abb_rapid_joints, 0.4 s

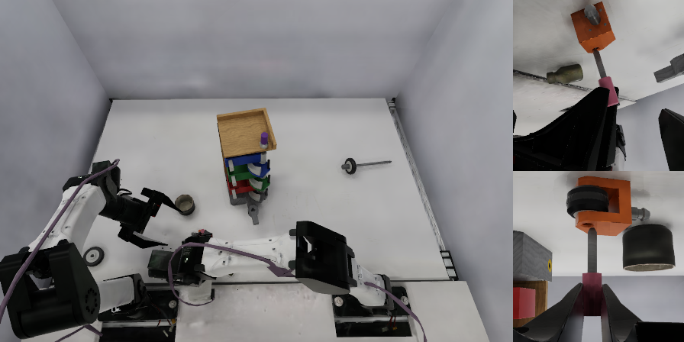R joints 84 127 101 -57 29 -104, 163 142 77, 50 6 -86, -10 100 2, 11. L joints 11 75 47 -64 30 -51, 182 230 105, 6 -51 -86, 88 -38 29, 92. Camera -109 9 852, 53 -2 -85, -2 -100 1
T_ROB_R: MoveAbsJ [83.8,126.9,101.2,-56.5,29.4,-103.6], vmax, fine, tool0;
T_ROB_R: g_MoveTo 11.3;
T_ROB_L: MoveAbsJ [10.6,75.2,46.6,-64.1,30.3,-50.8], vmax, fine, tool0;
T_ROB_L: g_MoveTo 92.2;

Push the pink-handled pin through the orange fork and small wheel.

T_ROB_R: MoveAbsJ [83.8,126.8,99.9,-55.5,29.3,-103.7], vmax, fine, tool0;
T_ROB_R: g_MoveTo 0.0;
T_ROB_L: g_MoveTo 92.6;
